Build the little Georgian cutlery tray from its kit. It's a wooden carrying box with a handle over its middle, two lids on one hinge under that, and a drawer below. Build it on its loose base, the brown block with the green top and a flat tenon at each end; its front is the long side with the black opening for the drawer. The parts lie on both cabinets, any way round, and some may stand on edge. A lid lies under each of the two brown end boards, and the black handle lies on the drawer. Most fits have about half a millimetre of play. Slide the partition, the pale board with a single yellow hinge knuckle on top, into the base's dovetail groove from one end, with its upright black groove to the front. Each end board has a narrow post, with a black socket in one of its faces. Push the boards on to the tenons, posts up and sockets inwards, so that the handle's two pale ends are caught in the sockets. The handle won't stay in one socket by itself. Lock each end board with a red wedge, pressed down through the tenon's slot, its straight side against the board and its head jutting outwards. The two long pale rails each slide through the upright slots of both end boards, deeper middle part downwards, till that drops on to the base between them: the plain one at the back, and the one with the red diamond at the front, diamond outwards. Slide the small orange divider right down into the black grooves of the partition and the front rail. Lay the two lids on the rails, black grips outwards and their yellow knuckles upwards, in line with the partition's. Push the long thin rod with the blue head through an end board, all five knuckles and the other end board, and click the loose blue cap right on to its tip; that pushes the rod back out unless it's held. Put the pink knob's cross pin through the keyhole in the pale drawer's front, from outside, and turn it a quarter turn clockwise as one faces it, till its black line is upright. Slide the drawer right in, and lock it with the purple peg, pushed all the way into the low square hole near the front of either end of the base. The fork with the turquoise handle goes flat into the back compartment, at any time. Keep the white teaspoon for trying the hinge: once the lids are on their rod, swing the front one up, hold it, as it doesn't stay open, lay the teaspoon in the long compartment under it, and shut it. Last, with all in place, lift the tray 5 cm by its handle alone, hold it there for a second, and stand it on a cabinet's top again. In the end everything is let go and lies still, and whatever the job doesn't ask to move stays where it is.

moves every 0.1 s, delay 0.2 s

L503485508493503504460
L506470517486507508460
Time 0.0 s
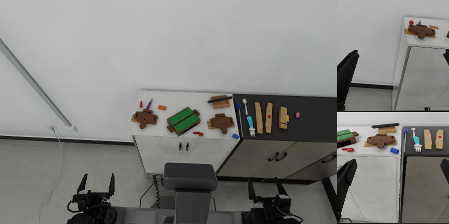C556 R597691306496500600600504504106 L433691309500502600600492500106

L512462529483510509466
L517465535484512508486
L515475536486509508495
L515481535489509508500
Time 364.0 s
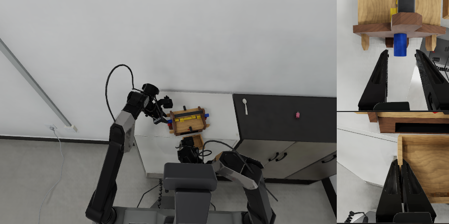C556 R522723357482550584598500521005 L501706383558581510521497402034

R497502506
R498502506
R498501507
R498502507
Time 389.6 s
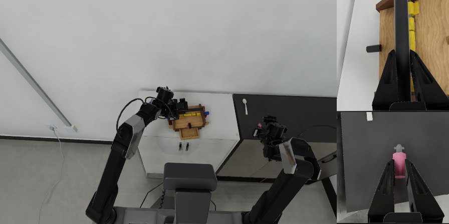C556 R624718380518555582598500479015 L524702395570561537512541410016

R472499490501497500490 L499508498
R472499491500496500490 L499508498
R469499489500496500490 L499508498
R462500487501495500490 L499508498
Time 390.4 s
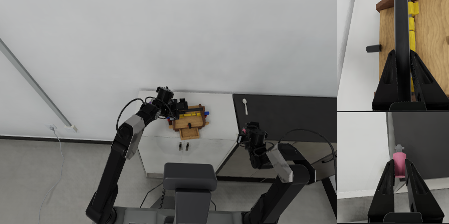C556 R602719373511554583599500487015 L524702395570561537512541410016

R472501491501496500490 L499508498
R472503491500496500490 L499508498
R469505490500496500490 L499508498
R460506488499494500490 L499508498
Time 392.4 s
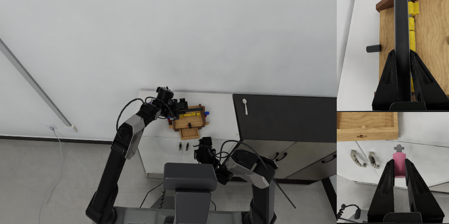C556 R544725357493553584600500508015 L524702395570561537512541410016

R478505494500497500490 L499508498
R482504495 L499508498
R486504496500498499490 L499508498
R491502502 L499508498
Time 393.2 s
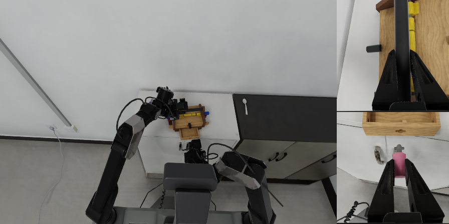C556 R532726355488553584599500514015 L524702395570561537512541410016

R502500509 L499508498
R502501506 L499508498
R502501504 L499508498
R501501503 L499508498
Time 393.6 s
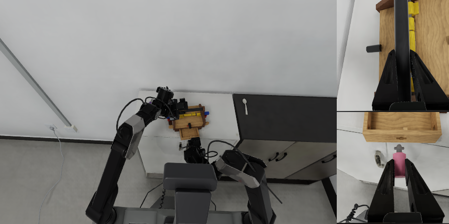C556 R532726357488553584599501514015 L524702395570561537512541410016

R501500503 L499508498
R501500502 L499508498
R502501501 L499508498
R501500501 L499508498
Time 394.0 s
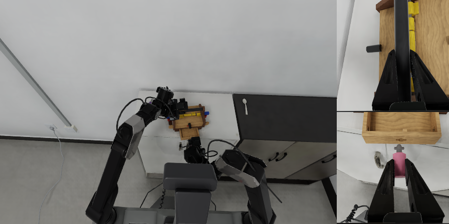C556 R532726358488553584599500513015 L524702395570561537512541410016

L499508498
L499508498
L499508498
R500501503 L499508498
R499501506 L499508498
R500501506 L499508498
R500501504 L499508498
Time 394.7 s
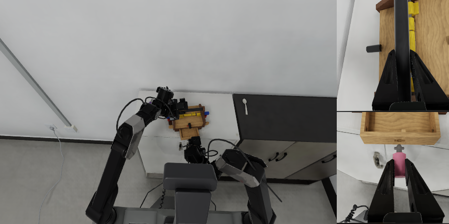C556 R532726359488553584599500514015 L524702395570561537512541410017

R500501503 L499508498
R499501503 L499508498
R499500503 L499508498
R499500505 L499508498
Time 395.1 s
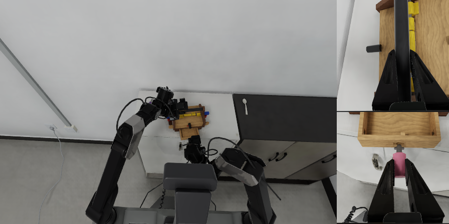C556 R532727360489553584599500513015 L524702395570561537512541410017

R499500507 L499508498
R499500509 L499508498
R499501508 L499508498
R499500506 L499508498
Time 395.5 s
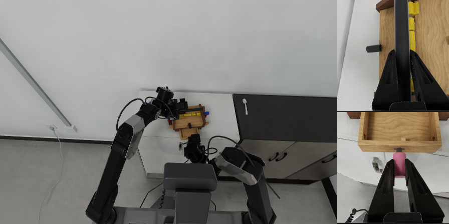C556 R532726362488553584599500513015 L524702395570561537512541410017

R500501503 L499508498
L499508498
R500500500 L499508498
L499508498
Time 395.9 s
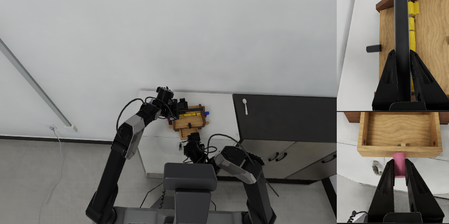C556 R532726364489553584599500513015 L524702395570561537512541410017

L499508498
L499508498
R500499500499500509490 L499508498
R500499500498500517490 L499508498
R500499501497500521490 L499508498
R500500500497500520490 L499508498
R500501500497499520490 L499508498
R501501500497499519490 L499508498
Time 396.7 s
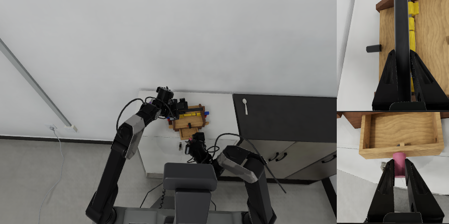C556 R532726364477552583597522513015 L524702395570561537512541410016

R502501501497500519490 L499508498
R502501500497501519490 L499508498
R502501500497501520490 L499508498
R502501500498500520490 L499508498
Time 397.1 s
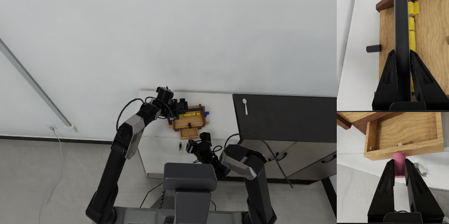C556 R531726364463546581586549512015 L524702395570561537512541410016

R501501501499500511490 L499508498
R501503500 L499508498
R501502500499500500517 L499508498
R501500500500500500517 L499508498
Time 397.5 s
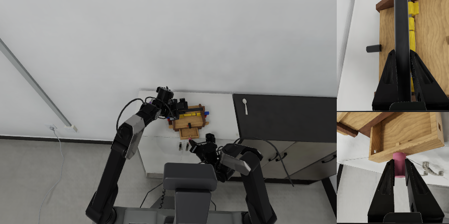C556 R531726364454539580575566510015 L524702395570561537512541410016

R500499500500500500514 L499508498
L499508498
L499508498
L499508498
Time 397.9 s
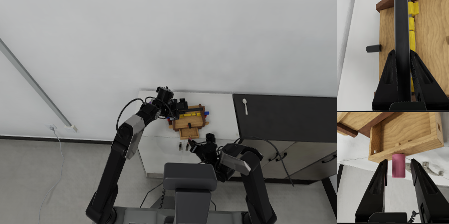C556 R532726364454539580574566510031 L524702395570561537512541410016

L499508498
R499500499502500492500 L499508498
R498499499503500484500 L499508498
R496495499504499481500 L499508498
R496494498504499481500 L499508498
R496495498504499482500 L499508498
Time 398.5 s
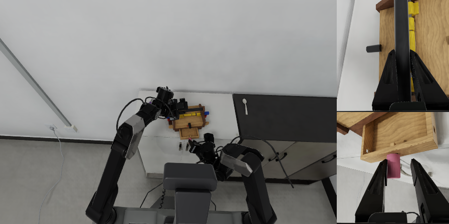C556 R533728364462545581584553510031 L524702395570561537512541410016

R495496498503499481500 L499508498
R496496499503499481500 L499508498
R496496499503499481500 L499508498
R496497499503499481500 L499508498
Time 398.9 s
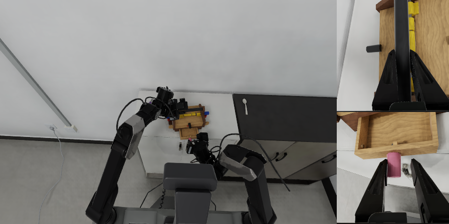C556 R533727364475551582596527512031 L524702395570561537512541410016

R495499498503499481500 L499508498
R495499498503499481500 L499508498
R495500498503499480500 L499508498
R496501498503499480500 L499508498
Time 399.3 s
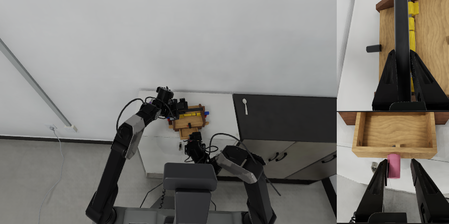C556 R533726364490553584599499513031 L524702395570561537512541410016

R496502498503499480500 L499508498
R496502498503499480500 L499508498
R496502498503499480500 L499508498
R496502498503500480500 L499508498
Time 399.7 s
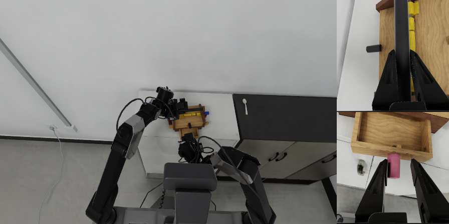C556 R533726364504550586595471512031 L524702395570561537512541410016

R497503498502500480500 L499508498
R496504498502499480500 L499508498
R497503499503499480500 L499508498
R497503499503499480500 L499508498
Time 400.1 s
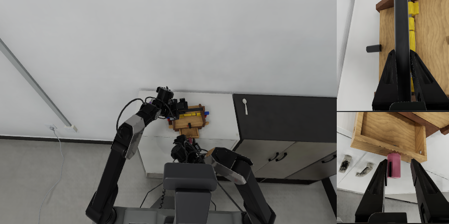C556 R533725364518544588583445510031 L524702395570561537512541410016

R497504498502500480500 L499508498
R497504498501500488500 L499508498
R496504498500499496500 L499508498
R498501499 L499508498
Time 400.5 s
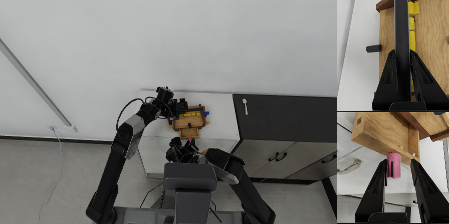C556 R532726364529535589566425508031 L524702395570561537512541410016

L499508498
L499508498
L499508498
L499508498
L499508498
L499508498
L499508498
R500501500501500494500 L499508498
R500501500502501489500 L499508498
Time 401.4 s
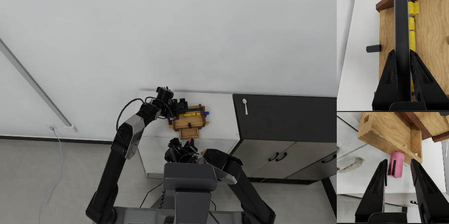C556 R532726364529535589564424509031 L524702395570561537512541410016

R499503499502501487500 L499508498
R498504500501501487500 L499508498
R499504500500500492468 L499508498
R499503500500500497468 L499508498
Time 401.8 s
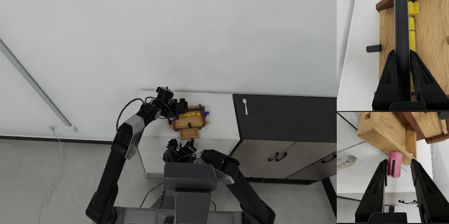C556 R532726364534528590552415506031 L524702395570561537512541410016

R500502500500500500482 L499508498
R500501500500500500485 L499508498
R500501500500500500485 L499508498
R500501500500500500485 L499508498
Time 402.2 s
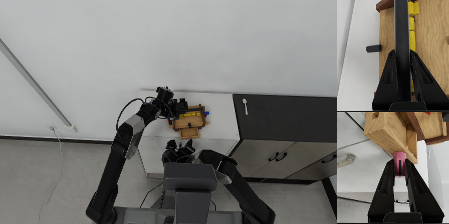C556 R532727364536526590548413507015 L524702395570561537512541410016

R501501501499500508490 L499508498
R502501501497500516490 L499508498
R501501502496499520490 L499508498
R501499502496499521490 L499508498
R501499502497500521490 L499508498
R500498502496500520490 L499508498
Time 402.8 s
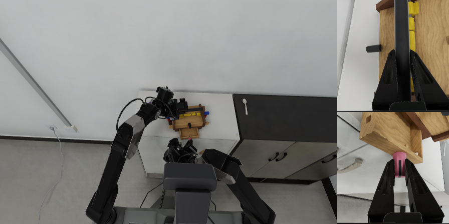C556 R532727364529535589566425508015 L524702395570561537512541410016

R500498502497499520490 L499508498
R500499501497499520490 L499508498
R500499501497500521490 L499508498
R500499501496500521490 L499508498
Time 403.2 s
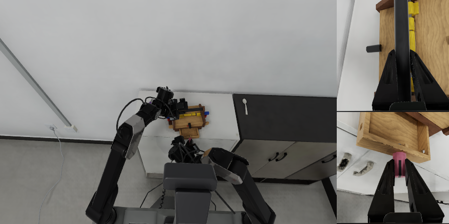C556 R532727364518544588583446510015 L524702395570561537512541410016

R500498502497499521490 L499508498
R500498502497499521490 L499508498
R500499501497499521490 L499508498
R501499501497499520490 L499508498
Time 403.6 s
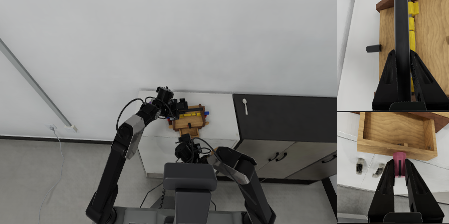C556 R532727364505551586595472511015 L524702395570561537512541410016

R501499501497500520490 L499508498
R501499501497500520490 L499508498
R501499501499499512490 L499508498
R501499501500499505490 L499508498
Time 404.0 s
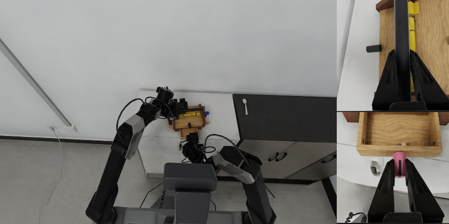C556 R532727364490553584599500512015 L524702395570561537512541410016

L499508498
L499508498
L499508498
L499508498
